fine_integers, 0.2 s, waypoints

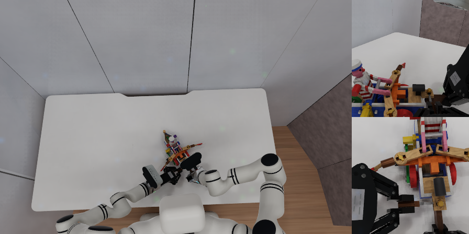R 256 -63 36, 23 15 -96, 53 -85 -1, 8. L 266 0 70, 45 -74 -50, -84 -54 4, 10. Camera 68 22 1350, 34 -1 -94, -3 -100 0
25595,-6325,3596,-29155,-8261,-4043,760,26599,14,7006,20770,-11070,11704,1024

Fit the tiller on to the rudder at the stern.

25762,-6340,3736,-29157,-8263,-4116,0,26570,-47,6958,20785,-11021,11680,0
